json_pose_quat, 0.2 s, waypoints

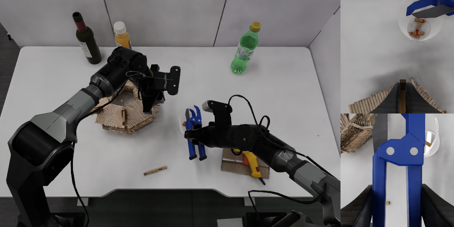R 257 -84 139, 31 50 -81, 8 -86 -50, 47. L 364 23 166, 9 -28 -96, -98 14 -13, 6. Camera -5 -8 859, 42 0 -91, 1 -100 0
{"right": {"position": [0.257, -0.084, 0.139], "rotation": [0.263, -0.951, 0.005, -0.164], "gripper": 0.047}, "left": {"position": [0.364, 0.023, 0.166], "rotation": [0.059, 0.641, -0.753, 0.137], "gripper": 0.006}}

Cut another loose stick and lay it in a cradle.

{"right": {"rotation": [0.263, -0.951, 0.004, -0.164], "gripper": 0.046}, "left": {"position": [0.366, 0.025, 0.158], "rotation": [0.052, 0.639, -0.756, 0.135], "gripper": 0.000}}
